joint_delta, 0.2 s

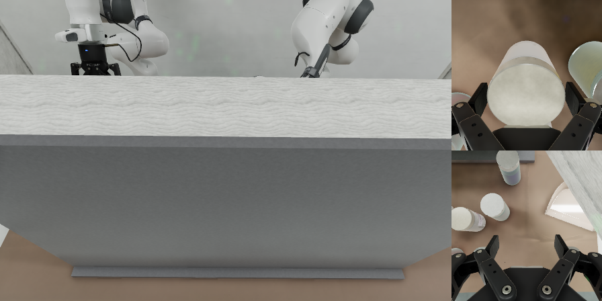R joints 10 -59 -16 -158 -16 127 6, 374 -447 274, 47 0 -88, 0 -100 1, 87. L joints -22 23 -22 -98 10 119 -104, 526 15 93, 0 0 -100, 87 -49 0, 88. Camera 1055 -30 879, -60 0 -80, -1 100 1

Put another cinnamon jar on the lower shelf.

R500500500500500500500501 L501479496522491455511500
